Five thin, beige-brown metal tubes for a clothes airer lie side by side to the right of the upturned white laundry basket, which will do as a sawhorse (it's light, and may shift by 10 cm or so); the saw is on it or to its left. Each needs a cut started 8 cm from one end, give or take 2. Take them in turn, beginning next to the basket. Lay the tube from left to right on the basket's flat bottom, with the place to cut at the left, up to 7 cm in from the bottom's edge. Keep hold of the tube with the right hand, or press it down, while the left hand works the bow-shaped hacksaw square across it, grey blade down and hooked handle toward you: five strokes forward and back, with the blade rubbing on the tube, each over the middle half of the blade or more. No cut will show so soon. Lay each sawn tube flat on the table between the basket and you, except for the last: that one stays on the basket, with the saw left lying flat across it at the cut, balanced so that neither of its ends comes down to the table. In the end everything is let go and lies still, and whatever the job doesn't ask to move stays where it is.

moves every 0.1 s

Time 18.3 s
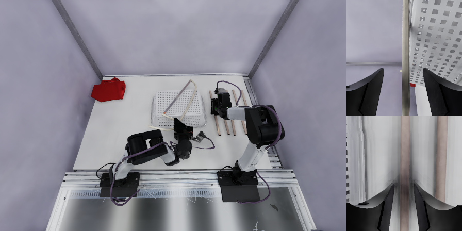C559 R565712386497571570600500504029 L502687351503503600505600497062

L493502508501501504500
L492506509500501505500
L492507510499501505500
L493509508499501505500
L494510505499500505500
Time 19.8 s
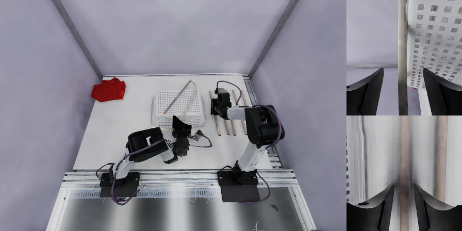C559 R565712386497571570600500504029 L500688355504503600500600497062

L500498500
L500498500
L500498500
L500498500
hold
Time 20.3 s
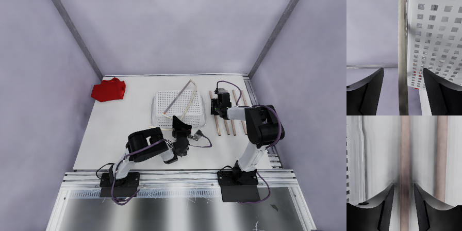C559 R565712386497571570600500504029 L500688355504503600500600497062

hold
hold
hold
hold
L500500500500500499460
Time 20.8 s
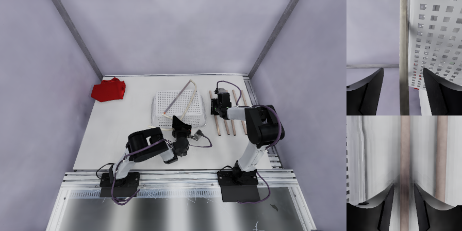C559 R565712386497571570600500504029 L500688355504502600501600498057

L500500500500500499460
L500500500500500499460
L500500500500500499476
L500500500500500500480
L500500500500500499491
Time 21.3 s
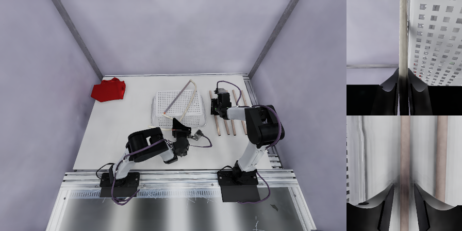C559 R565712386497571570600500504029 L500688355504502600500600498010

L500500500500500499491
L500500500500500499491
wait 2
R500500500500500500470 L500485500
R500500500500500500470 L500470500
R499500500500500500482 L500456500498500494491
R499500500500500500486 L500443500498500489491
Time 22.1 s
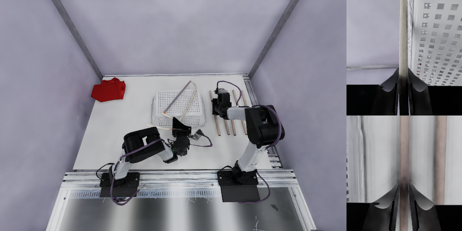C559 R566712386497572570600500504014 L500684355505505600499600495010

R499478500500500500486 L501435500497500478491
R499456500500500500486 L501434500497500471491
R499434502501495501490 L500434499496500466491
R497415509505489501490 L500432499497499463491
R495423519510489502490 L500444500499499469491
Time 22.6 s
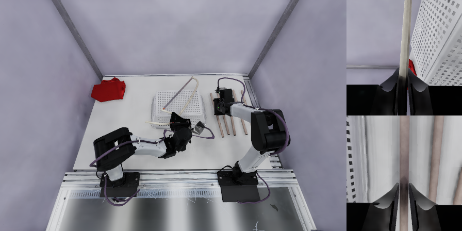C559 R567705379496580560600500507014 L499669354508513599521597486010

R494415525514483503490 L495443496499498468491
R493433525514486502490 L496455498500498476491
R493423524514480503490 L491448494499497472491
R493431526516485503490 L494448497502497474491
R489422526518482503490 L490443494503496471491
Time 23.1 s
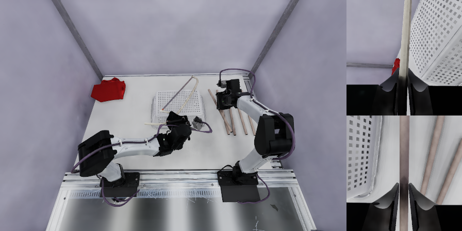C559 R567693379485582555597503522014 L497664352511520597536591478010

R489432527519486503490 L493447497505496474491
R486426525518483503490 L489445494504496472491
R487423525519482503490 L488444492503496471491
R489430526519486503490 L490446494504496474491
R478435523519484503490 L486445491504495471491
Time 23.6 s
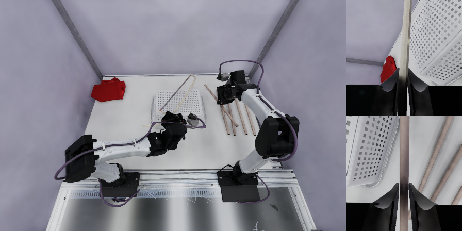C559 R565681380475581553593505537014 L492659349513522597549583474010

R466441517517481503490 L483446488504495469491
R459440516517479503490 L480448486503496469491
R449443517518477504490 L477449483503496467491
R444453515518476505490 L475455482502496467491
R445462514516477505490 L476463481501496469491
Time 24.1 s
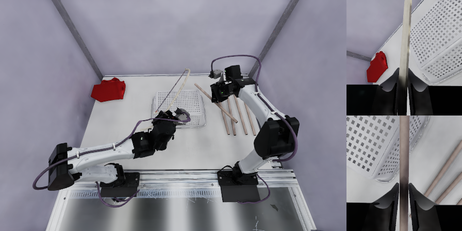C559 R554673378464580548584506553014 L486651345515522596567569474010

R444467514515477505490 L476469480500497470491
R443466516516477506490 L476474479499498471491
R443465517516478507490 L476475480499498472491
R441463516517477508490 L475474480499498472491
R440463516516477508490 L475474480499497472491
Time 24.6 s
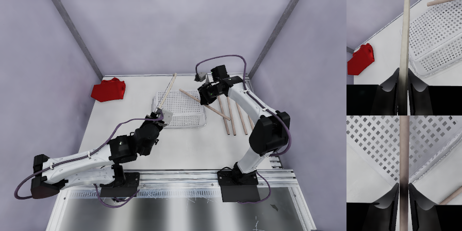C559 R538674375453581536569508572014 L476646337520523595583548471010

R441464515516477508490 L475476481499497473491
R439465513516477509490 L476477481499497473491
R438466512515477509490 L476475481499497472491
R439466511515477510490 L477476482499497473491
R439473511514477510490 L478477483499497475491
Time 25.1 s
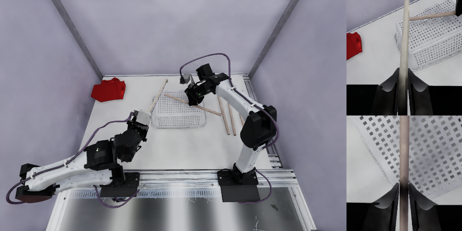C559 R519674373444580522547509588014 L466643329525524594593522469010

R441481510514476511490 L479477485500497476491
R446486509513477511490 L482477487500497478491
R455494512513481511490 L487476493502497481491
R464496514514486511490 L491476498503496485491
R470495517515490512490 L495476502504495488491
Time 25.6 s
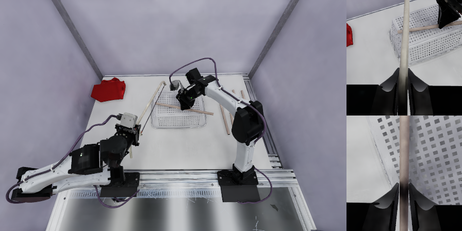C559 R509682370440580509530511595014 L461643324529524593594508468010

R472496518515491512490 L497476502504496489491
R473494519514492512490 L497475503505496489491
R476493518513494510490 L498474503505496489491
R478494517512495509490 L498474503505496489491
R480494514512496509490 L498475503505496490491
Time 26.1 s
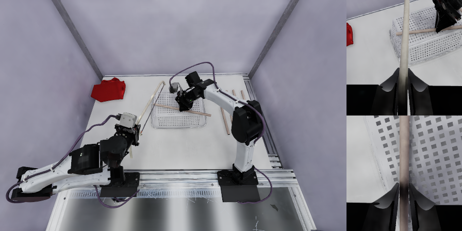C559 R507686371437577509525509596014 L461642324529523593595507469010

R483495513511496508490 L498477502504497491491
R485496511510496507490 L498483502503498493491
R486498509509496506490 L500492501501499496491
R487501508509496506490
R487501508509496506490 L502504499
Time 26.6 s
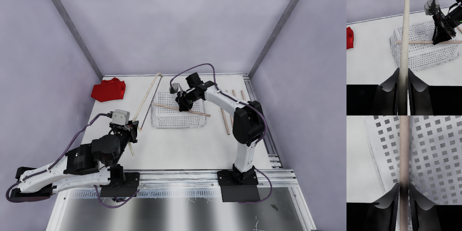C559 R506686372435575512525507597014 L460636325527516595596499473010

R487501508508496505490 L502505499
R487501508507496505490 L502505499
R487501508506496504490 L502505499
R487501508506496504490 L503505499
R487500508506496504490 L503505499
R487500508506496504490 L502504499
R487500508506496504490 L501504499
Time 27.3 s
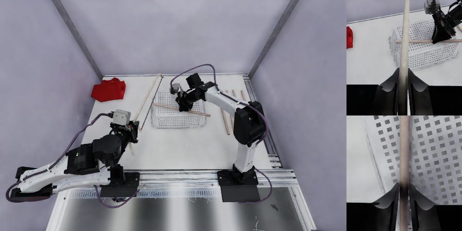C559 R506686372435575513525506597014 L460636325527517595596500472010

R487500508506496504490 L501503499
R487500508506496504490 L500501500
R487500508506497504490
R487501508506497504490
R487501508506496504490
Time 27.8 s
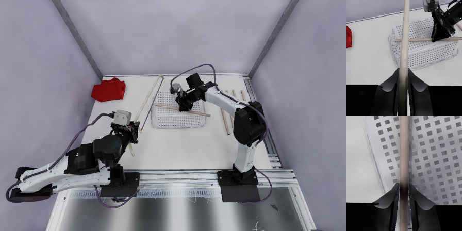C559 R506686372435575513525506597014 L461637325528518594596500471010

R487501508506496504490
R487501508506497504490
R492501505504498503490 L501515498497501501491
R496502503502499501490 L503530497494503502491
R500503500500500500490 L504545495491504503491
R500503500 L505556494489505505491
R499503500 L505560493489506506491
R498503499 L505558493488506505491
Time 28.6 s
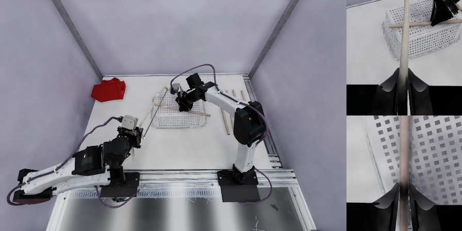C559 R506686372435575513525506597014 L462651323532529590594502466010

R497503499 L504548494490505503491
R498503500 L503539495492504501491
R498503500 L499530494490503502491
R499503500 L496527492486502503491
R498503499 L494531489482503507491
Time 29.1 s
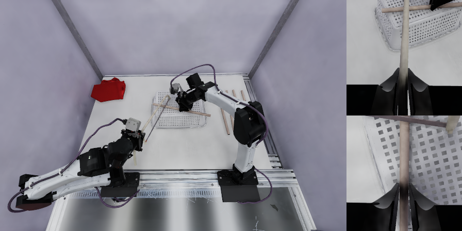C559 R506686372435575513525506597014 L463660322535536587593498464010

R499503500 L491536485478505511491
R499503500 L492534485481505512491
R499503500 L492532485485505512491
R499503500 L503527498488502511491
R499503500 L513521511491499509491
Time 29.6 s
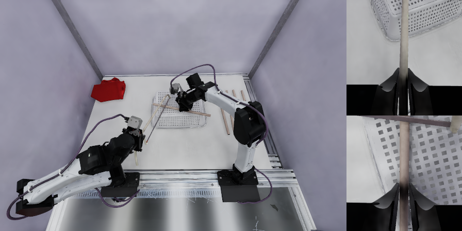C559 R506686372435575513525506597014 L463664322534548581593497463010

R499503500 L521517522492496508491
R499503500 L525514529494495506491
R499503500 L525509532496495503491
R499503500 L524505534497494501491
R499503500 L521503536498494500491
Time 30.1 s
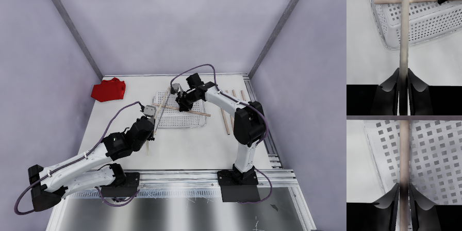C559 R506686372434574513525506597014 L473667335523554581596501472010

R499503500 L520501538498494500491
R499503500 L518502539498494501491
R499503500 L515501539498494501491
R499503500 L514501540499494501491
R499503500 L512501541499494501491
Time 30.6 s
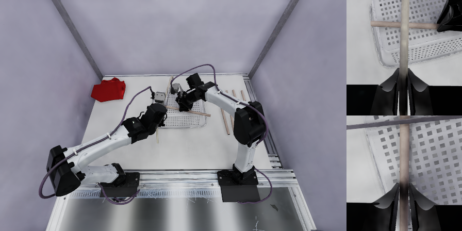C559 R506686372434574513525506597014 L481666349516555582598500480010

R499503500 L509502541499493501491
R499503500 L507502541499493501491
R499503500 L498504512499498502491
R499503500 L490505484498502502491
R499503500 L483507460497506503491
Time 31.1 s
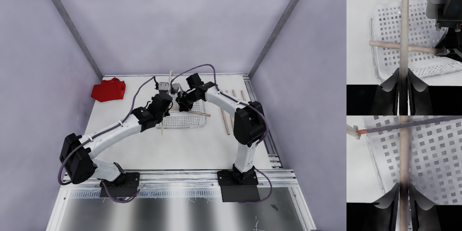C559 R506686372434574513525506597014 L485665361512553584599499487010

R500503500 L478509449497508503491
R500503500 L477511444497509504491
R499503500 L477513447497509504491
R499503500 L474514449497509504491
R499503500 L471516451497508505491
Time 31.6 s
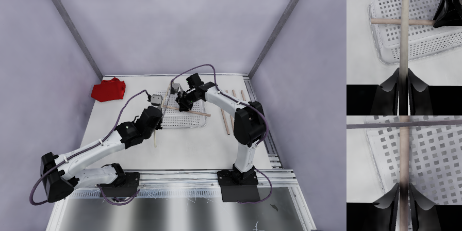C559 R506686372434574513525506597014 L479664343522552582597497476010

R499503500 L470517451497508505491
R500503500 L469517454496508506491
R500503500 L469517459496507506491
R500503500 L470518466496506507491
R499503500 L474519471496505507491
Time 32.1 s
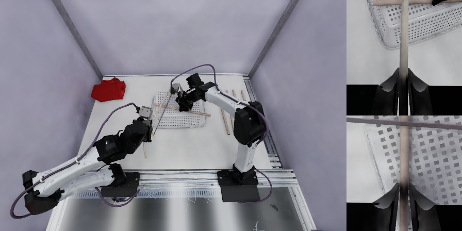C559 R506686372434574513525506597014 L471663330529551581595496468010

R499503500 L479520475496504507491
R499503500 L482520479496504507491
R499503500 L483520482496503507491
R500503500 L483519485496502507491
R499503500 L484519486496502507491
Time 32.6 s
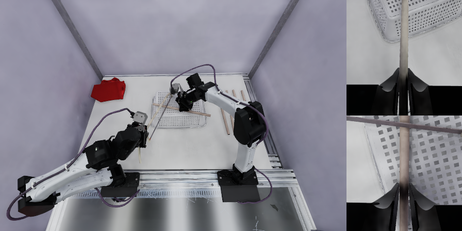C559 R506686372434574513525506597014 L466663324533551579593496463010

R499503500 L485519487496502507491
R500503500 L485519487496502507491
R500503500 L486519488496502507491
R500503500 L489519490496501507491
R499503500 L491518492497501507491
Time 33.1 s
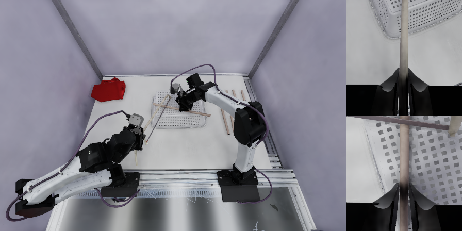C559 R506686372434574513525506597014 L463662321535551579592496462010

R499503500 L494517494497501506491
R499503500 L494517495497500506491
R500503500 L494517495497500506491
R500503500 L494517495497500506491
R500503500 L494517496497500506491
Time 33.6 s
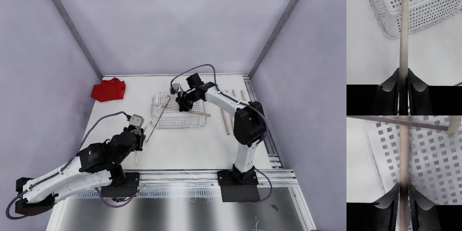C559 R506686372434574513525506597014 L463663321534551579592497462010

R499503500 L493516496497500505491
R499503500 L494513497497500505491
R499503500 L495509497497500504491
R499503500 L497505498498500503491
R500503500 L498503499
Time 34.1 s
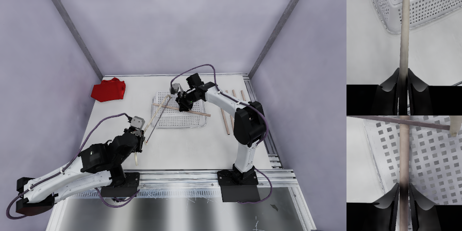C559 R506686372434574513525506597014 L462666320533554578592500462010

R499503500 L499502499
R499503500
R500503500
R500503500
R500503500
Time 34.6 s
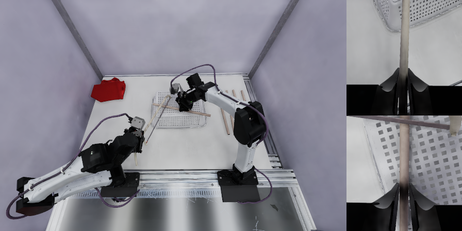C559 R506686372434574513525506597014 L461667320532555577592501461010

R499503500
R499503500 L501498501
R500503500 L501498501
R500503500 L501497501
R500502500 L510496513501498498491
R500501500 L519494525502495498491
L528492535503493498491
L532488541504493497491
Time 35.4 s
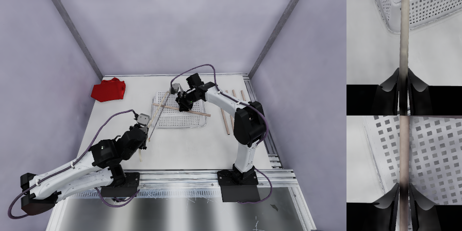C559 R506686372434574513525506597014 L465670325525559577594504466010

L533481544505493494491
L532476546507493492491
L531473548507493492491
L530474550508493492491
L528474551508493492491
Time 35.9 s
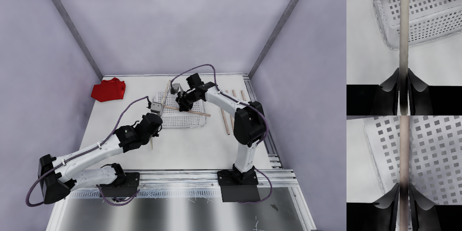C559 R506686372434574513525506597014 L475671340516561578597506476010

L525474552508493492491
L522474553508493493491
L520474554508493493491
L517476552507494494491
L514478549507494495491
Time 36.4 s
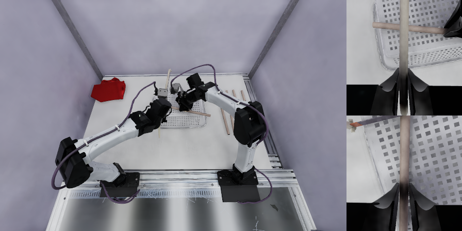C559 R507686372434574514526505597014 L482669356509559580599504486010

L506483521506499495491
L499489494505503496491
R499500498 L494494474503506497491
R499500498 L489496461502508497491
R499500499 L487496455502510498491
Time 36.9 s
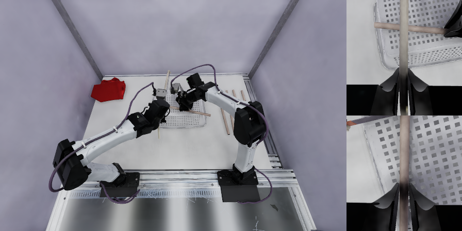C559 R507686372435574514525504597014 L480669353511558581599503484010

R499500499 L486496455502510498491
L483495457503509498491
L482494459503509497491
L480493461503509497491
L478491462503509497491
